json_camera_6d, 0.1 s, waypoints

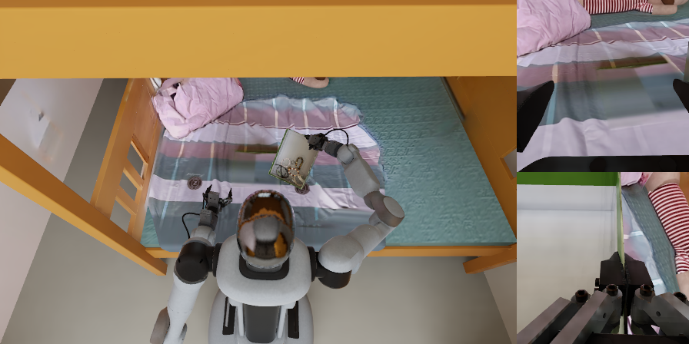R 253 -195 1525, -55 -39 74, 36 -91 -21, 2. L -179 71 1376, 18 -70 69, 98 17 -9, 98. Camera 1446, 0 -50 -86
{"right": {"position": [0.253, -0.195, 1.525], "rotation": [-0.754, -0.153, -0.639, 0.363, -0.908, -0.211], "gripper": 0.002}, "left": {"position": [-0.179, 0.071, 1.376], "rotation": [0.048, -0.696, -0.716, 0.982, 0.165, -0.095], "gripper": 0.098}}

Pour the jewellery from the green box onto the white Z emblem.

{"right": {"position": [0.282, -0.200, 1.481], "rotation": [-0.773, 0.100, -0.626, 0.222, -0.882, -0.416], "gripper": 0.000}, "left": {"position": [-0.179, 0.071, 1.376], "rotation": [0.048, -0.696, -0.716, 0.982, 0.165, -0.095], "gripper": 0.098}}
